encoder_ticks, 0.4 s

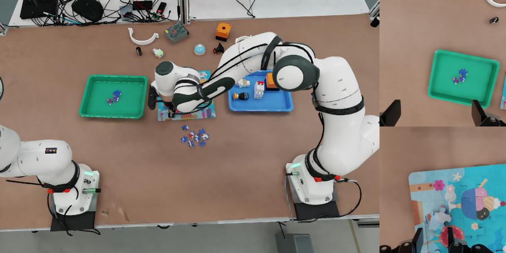R joints 33 52 35 -89 -35 129 -6, 320 85 30, -1 -1 -100, 100 -5 -1, 35. L joints 3 -3 -9 -91 2 87 -12, 530 491 506, 0 4 -100, 10 -99 -4, 90. Camera -233 9 1076, 41 0 -91, -4 -100 -1
2427,2638,2447,1035,1654,3519,1984,35,2079,2009,1951,1018,2076,3040,1917,90

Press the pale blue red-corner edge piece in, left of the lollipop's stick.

2429,2636,2444,1033,1654,3523,1989,35,2079,2009,1951,1018,2076,3040,1917,90
